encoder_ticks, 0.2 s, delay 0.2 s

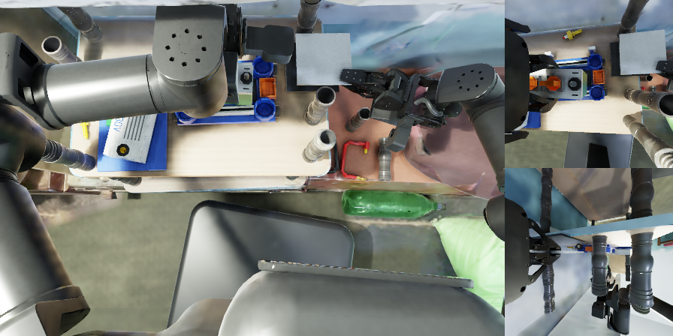R joints -43 -35 56 -44 76 -61 -53, 494 -142 39, 27 96 0, 0 0 100, 5. L joints -79 37 -89 -117 -8 80 -86, 439 137 118, 4 0 -100, -100 0 -4, 56. Camera 168 55 730, 16 1 -99, 5 -100 0
1556,1645,2684,1545,2917,1350,1448,5,1152,2474,1031,713,1957,2961,1070,56

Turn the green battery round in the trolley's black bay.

1556,1645,2684,1545,2917,1350,1448,0,1163,2422,1041,829,1970,2941,1066,36
